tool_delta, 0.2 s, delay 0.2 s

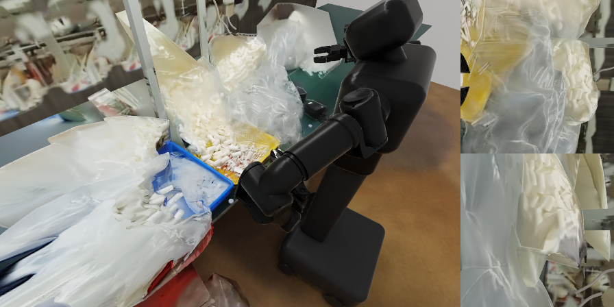R 428 547 1239, -93 27 25, 26 0 96, 94. L 185 713 685, -24 4 97, 97 0 24, 12. Camera 765, 0 72 69, 100 0 0

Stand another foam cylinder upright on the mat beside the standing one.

L492499500500504500495
